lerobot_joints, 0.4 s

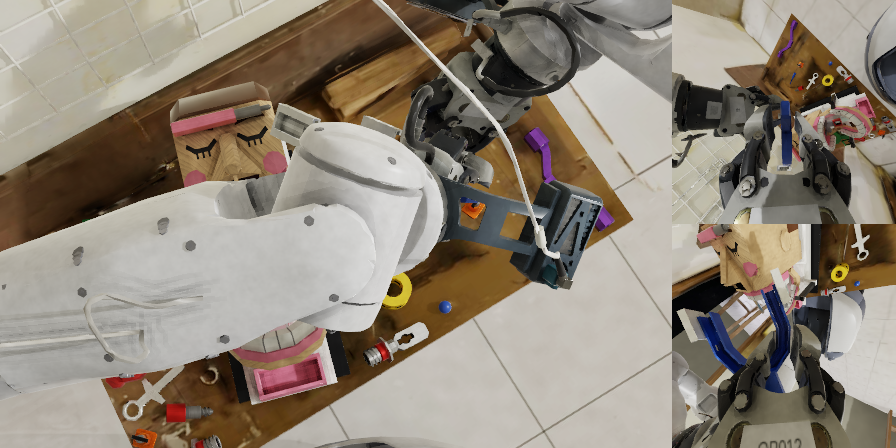R joints -21 -40 16 -88 29 42 75, 417 -136 359, -13 57 -81, -21 -81 -54, 20. L joints 17 -81 -11 -102 43 -36 -65, 358 -144 423, 24 -46 -85, -73 49 -47, 27. Camera 175 1 1114, 25 -6 -97, -25 -97 0
{"right_j1.pos": -21.5, "right_j2.pos": -39.5, "right_j3.pos": 16.4, "right_j4.pos": -87.6, "right_j5.pos": 29.2, "right_j6.pos": 42.0, "right_j7.pos": 74.9, "right_grip.pos": 16, "left_j1.pos": 16.6, "left_j2.pos": -80.6, "left_j3.pos": -11.4, "left_j4.pos": -101.8, "left_j5.pos": 43.4, "left_j6.pos": -36.3, "left_j7.pos": -65.2, "left_grip.pos": 21}

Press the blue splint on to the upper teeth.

{"right_j1.pos": -21.5, "right_j2.pos": -39.5, "right_j3.pos": 16.4, "right_j4.pos": -87.6, "right_j5.pos": 29.2, "right_j6.pos": 42.0, "right_j7.pos": 74.9, "right_grip.pos": 4, "left_j1.pos": 17.1, "left_j2.pos": -81.2, "left_j3.pos": -10.9, "left_j4.pos": -101.1, "left_j5.pos": 44.3, "left_j6.pos": -36.4, "left_j7.pos": -64.6, "left_grip.pos": 20}
